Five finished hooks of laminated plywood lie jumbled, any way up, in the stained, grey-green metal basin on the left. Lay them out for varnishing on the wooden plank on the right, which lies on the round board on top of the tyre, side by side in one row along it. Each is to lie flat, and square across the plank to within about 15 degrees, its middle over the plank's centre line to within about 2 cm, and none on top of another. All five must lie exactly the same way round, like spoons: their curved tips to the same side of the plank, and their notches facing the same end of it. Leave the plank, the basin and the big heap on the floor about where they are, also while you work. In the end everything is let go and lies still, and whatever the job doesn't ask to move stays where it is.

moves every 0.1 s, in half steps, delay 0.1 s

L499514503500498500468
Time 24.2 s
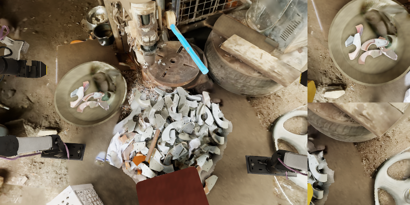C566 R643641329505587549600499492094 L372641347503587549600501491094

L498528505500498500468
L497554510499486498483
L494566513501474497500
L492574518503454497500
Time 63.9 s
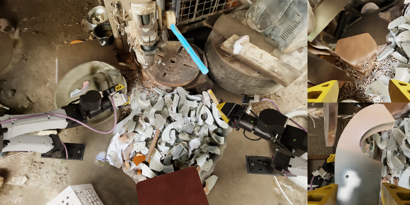C566 R561663313433539563542590489038 L459678339564542564542551425048

R618546605512524424490 L410600565419460539500
R606526608514522428490 L407602557419462539500
R600516615512520428490 L404596550418460537500
R599512617509520427490 L404590545420460537500
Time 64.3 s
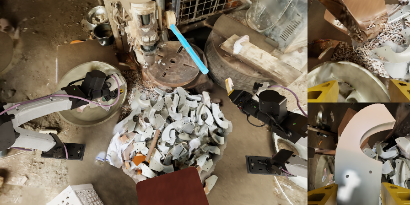C566 R579671331462556574568571482038 L446689354540572557553533422048

R597508623508520428490 L401588538421460534500
R598504624507522426490 L399588532421460534500
R597502627505522427490 L393586524419458535500
R597500629502522426490 L392582520419458535500
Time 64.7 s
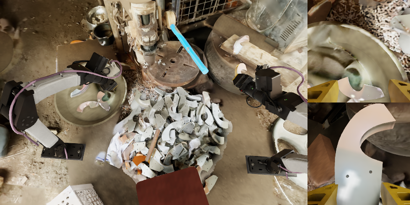C566 R593674352491562578585546474038 L433701367517592536566517427048

R597498627499522429490 L392578511421458534500
R594496621496522432490 L390576501421458534500
R586498606495518444490 L395572491428464531500
R581502593494516453490 L398570483436470528500
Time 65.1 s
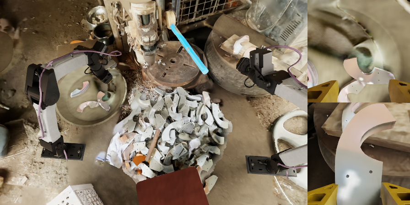C566 R605675375518561577592518464038 L419713378498600508579506439048

R567510570494512464490 L414562470449478523500
R555518556494508474490 L429558464459484516500
R536524531495504483490 L452546461470490512500
R521524515499504487490 L469536465478494509500
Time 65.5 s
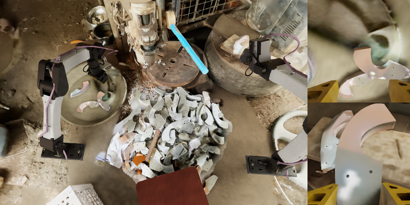C566 R614678388531560574591503459038 L408724380491599489585502447048

R511512506501502491490 L479524470481496507500
R507504501503504492490 L484518470483496507500
R508504499501504493490 L484516470483496507500
R509506496500504494490 L484514470483496507500
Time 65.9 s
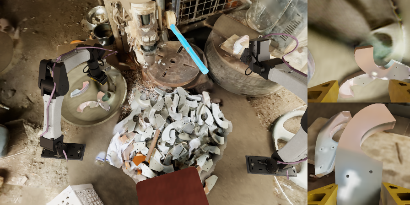C566 R616679389532559574591502459038 L407726380490599487585502448048

R509508494500504494490 L484514470483496507500
R507508495498504494490 L484514470483496507500
R507510495498504494490 L484512472485496506500
R504510494 L487504477489498504500
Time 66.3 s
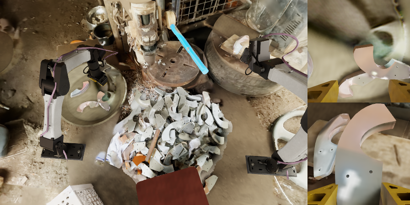C566 R616679390534558574591500458038 L406728378489598483586501448048

R502510495 L490498485493498503500
R501506497 L494498491
L498498494
hold
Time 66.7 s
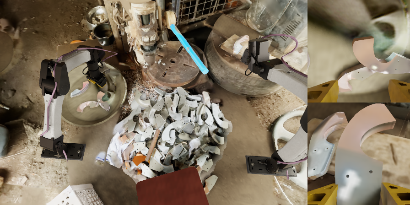C566 R617680389536558573590499457038 L405728376488597480586500449048

hold
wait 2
R501502502 L503506501502500499508
R502504506 L502512499503500501508
R504506509 L504518499
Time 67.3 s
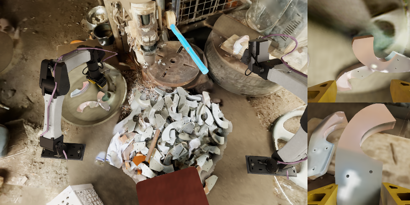C566 R617680389536558573590499457038 L404728375487597479586500449054

R503506514 L504520500503500503500
R504502516 L508520503506502504500
R504494516 L508518503505502502500
R504488520506498504490 L507520501506502504500
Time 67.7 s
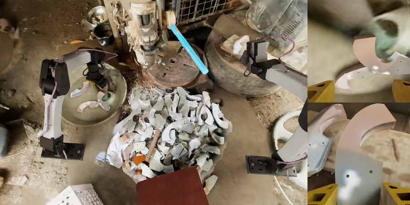C566 R618684389536560571590496457038 L403730374486597479587502450056

R503486523507498506490 L507520501506502504500
R502486525507498506490 L509522501506502504500
R502486527507498506490 L512522502506502504500
R500486526507496506490 L512524502507502506500
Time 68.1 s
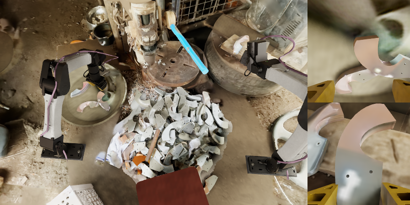C566 R619685391537561571590496457038 L403732374484597480587504450056

R500486526507496506490 L511526500507502506500
R500486526507496506490 L511526500507502506500
R500486528507498506490 L509524501507502506500
R500486528507498506490 L510524503507502506500
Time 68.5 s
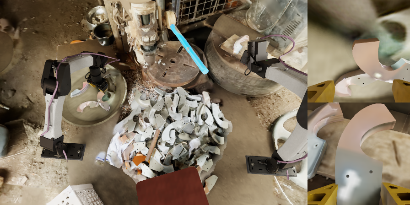C566 R620686392536561570590496457038 L403735373481596481586507450056

R500486528509498505490 L510524503507502506500
R500486526507498506490 L509524501507502506500
R499488524507496506490 L507522501506502504500
R499488524507496506490 L505522502506502504500
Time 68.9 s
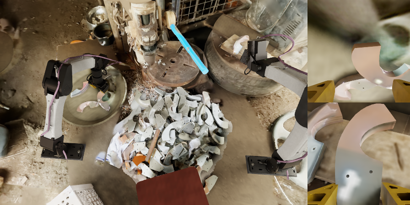C566 R620687394536561570590496457038 L403738372478596482586510450056

R498490522506496504490 L506522504506502504500
R498492522506498504490 L505524502507502506500
R498492522509498505490 L505526502505502507500
R498490522509498505490 L504526500505502507500
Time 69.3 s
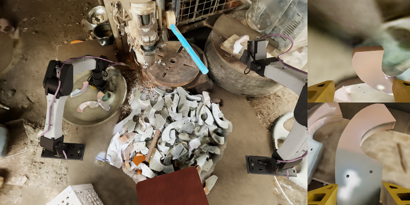C566 R621689395536562570590496458038 L402741372476596484586513451056

R501488523509498505490 L505524502506502504500
R500492522507498506490 L505522502506502504500
R500494522507498506490 L505522502507502506500
R497490520507498506490 L506518504506504504500
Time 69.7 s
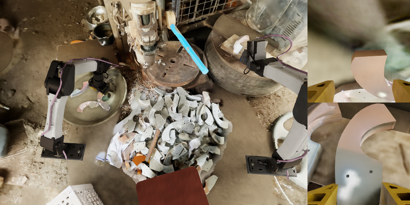C566 R621691396536562570590496457038 L402744371474595484586515451056

R497490520509498505490 L505518502505504502500
R497492519509496505490 L505518502
R497494519509498505490 L503522503
R498502516506498504490 L503524501
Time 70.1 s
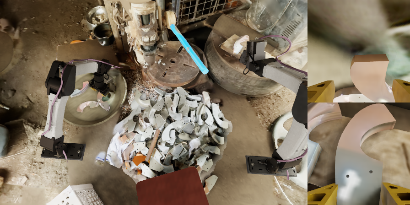C566 R621692397536561571590497457038 L402746371473595485586517451056

R496508512506498504490 L501524502
R497512510504498505490 L501524502
R497508510504498505490 L503518503
R499506507 L503518503
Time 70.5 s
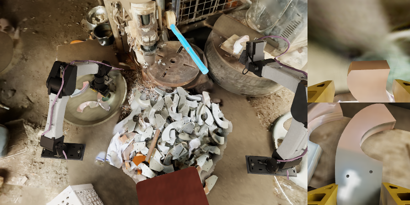C566 R621693398535560571590497457038 L401748371473595485585517451056

R498504505 L503520503
R500502504 L501520504
R500502504 L503518501
R499502503 L503512501
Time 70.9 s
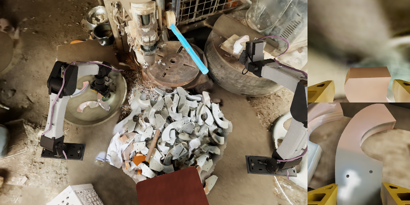C566 R621693398535560572590498457038 L401751370473595486585517451056

L503506503
L504506505
L504504505
L503504503
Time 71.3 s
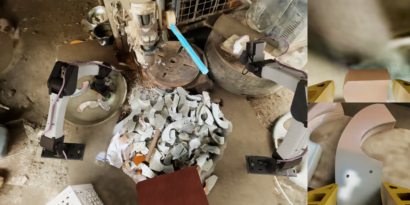C566 R621694398534560572591499458038 L401751370473595486585517451056

L503504503
L503504501
hold
hold
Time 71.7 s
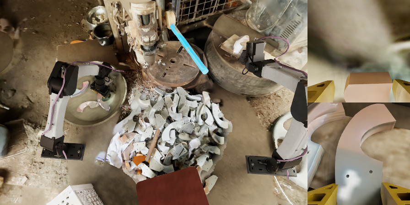C566 R621694398533560572591500458038 L401752371472595487585518450056

hold
hold
R500498500502500499518 L500500500500500500460
R500498500502500499518 L500500500500500500460
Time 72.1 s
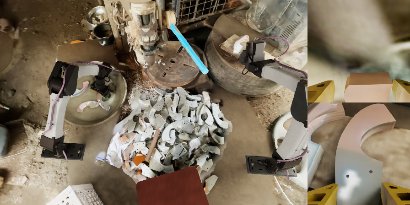C566 R621694398533560572591500458038 L401752371472595487585518450048

R500498500500500500517 L500500500500500500462
L499500498500500500462
L500500500500500500462
hold
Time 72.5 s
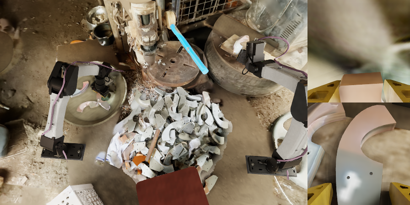C566 R621694399533560573591500458055 L401752371472595487585518450039

R497486493 L499490498
R494472485 L499482498
R481446464 L499468498
R470422447 L499454498
R438410417501494497500 L499434498
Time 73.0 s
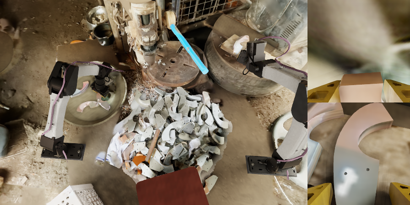C566 R621692396534561572591499458055 L401752371472595487585518450039

R410416394501486497500 L502414499
R386446373495472493500 L507392506
R381466367492462490500 L510380504
R381478367490454487500 L519374494504496494490
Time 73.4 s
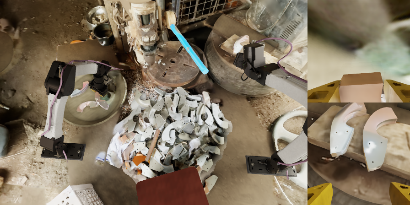C566 R606679381526560576595499468055 L401745370472595486585518450039

R380480369492450486500 L530372484505494491490
R377480373492446486500 L549374467505490485490
R375482372492446486500 L565376452506488478490
R376484373491444484500 L579384434505484474490
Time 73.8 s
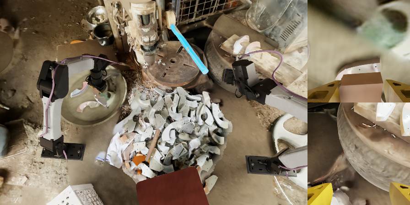C566 R585676361508561579600494495055 L404729368474596489585517451039

R375488372491444484500 L590388423505480470490
R377488373491444482500 L602392416506478467490
R379488372491446482500 L610394408507476465490
R376480375491446482500 L615394406507474463490
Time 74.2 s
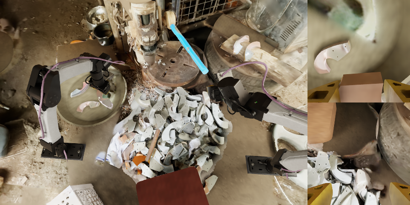C566 R563674341488564576596488526055 L418715357486599491589508455039

R370466382492446486500 L617396405506472461490
R367468385492446486500 L617396405506470461490
R367482385491444482500 L614398404506470461490
R368490383490442480500 L616400403505470459490
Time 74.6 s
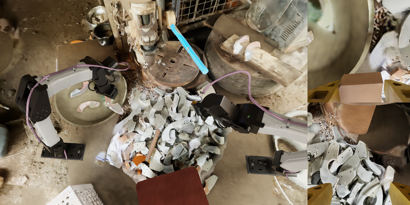C566 R540668323469566568584484553055 L435702343502600495592497462039

R367486383490442480500 L615400406505470459490
R367482385491444482500 L613406416505470459490
R368482387491446482500 L609410422504472462490
R383492398491456484500 L600420434504474466490
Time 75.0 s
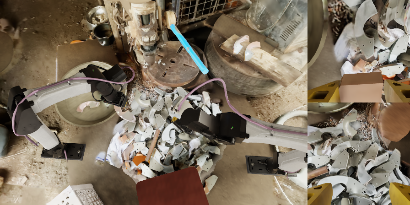C566 R514663304454571554562482577055 L453691325517599499594484470039

R396500408493466483500 L596422444503478471490
R419518433494478485500 L585440466504482473490
R434528453495486487500 L574462481504484477490
R460538475496492489500 L552486494501488482490
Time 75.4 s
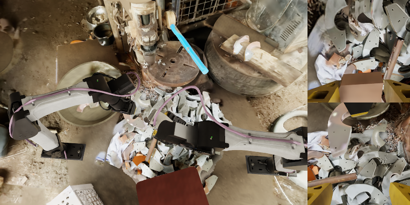C566 R498662294450573546551482584055 L464686316523597500594478474039

R474538489498494490500 L540498503503490486490
R487526490497494493500 L532492509504492488490
R492510490499496496500 L525486507504494488490
R494502490 L518484508503496490490
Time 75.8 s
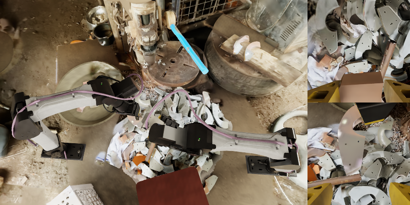C566 R494668294452575545549480585055 L468687316525597501594476478039

R496500491 L515484505503498490490
R496500491 L515484505503498490490
R496500491 L515482505503498490490
R496502491 L512484504503498490490
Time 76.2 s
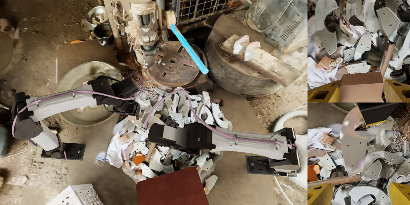C566 R494667294452575545549481585055 L468688316526596502594475478039

R496506491 L510484503501498493490
R499508492 L507486501501498493490
R499506492 L504488500
R500502496 L504488499
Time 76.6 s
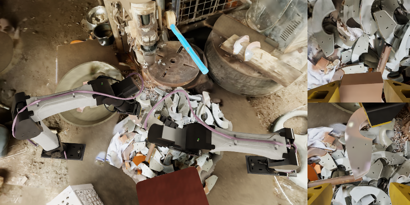C566 R493668293452576544548481585055 L469687317528596503594473479039

L501488497
L499490498
L499494498
hold
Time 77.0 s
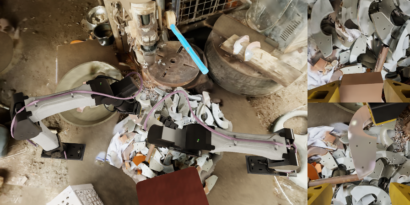C566 R493668292452576544548481586055 L470686317530595504594472479039

hold
hold
hold
R492506512498496501522
R481514523498494501522
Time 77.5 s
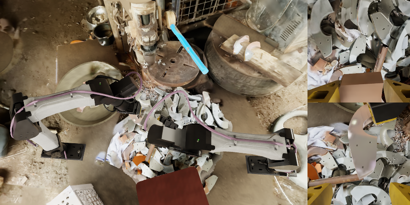C566 R493668292452576544547481586065 L470685317530595504594471479039

R470528534496492500512
R464536540496492500500
R465534542496492501500
R473518530499492503500
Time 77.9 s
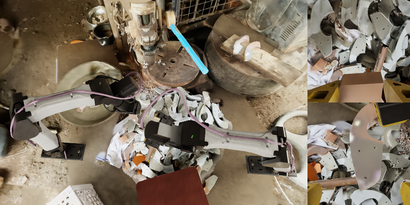C566 R490674296452578540543481588076 L470685317530595504594471479039

R474508521500494504500
R474502517500496506500
R475506519500498506500
R480510521
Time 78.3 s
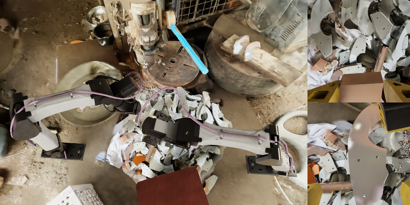C566 R487676297451578538540482590076 L470686317530595504594471479039

R484510524
R484508524
R483506522500502506500
R483506522500502506500
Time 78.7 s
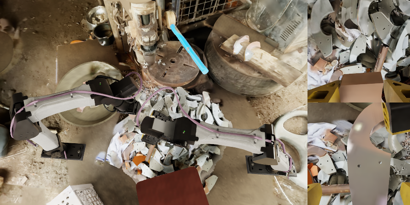C566 R486679298451579538540482590076 L470686317530595504594472479039

R486502519500502506500
R488498518
R492496516
R492496516
